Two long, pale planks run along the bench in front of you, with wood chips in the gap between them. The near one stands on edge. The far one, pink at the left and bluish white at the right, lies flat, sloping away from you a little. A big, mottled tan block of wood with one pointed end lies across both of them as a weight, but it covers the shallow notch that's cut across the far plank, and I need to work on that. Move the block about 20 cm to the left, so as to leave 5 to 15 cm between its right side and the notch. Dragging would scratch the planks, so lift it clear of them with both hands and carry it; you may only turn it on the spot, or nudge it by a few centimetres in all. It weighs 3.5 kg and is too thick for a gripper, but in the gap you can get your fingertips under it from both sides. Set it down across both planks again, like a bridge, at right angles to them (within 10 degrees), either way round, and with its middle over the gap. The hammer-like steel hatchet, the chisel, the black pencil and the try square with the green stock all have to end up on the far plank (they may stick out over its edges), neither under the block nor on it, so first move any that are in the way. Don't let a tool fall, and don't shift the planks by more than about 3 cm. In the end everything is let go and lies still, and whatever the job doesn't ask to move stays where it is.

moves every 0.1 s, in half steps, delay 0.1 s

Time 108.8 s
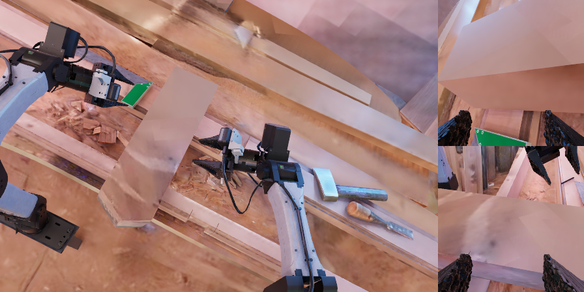C562 R527669322407529523523499597055 L484677361588546508483547413057

hold
hold
hold
hold
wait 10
done
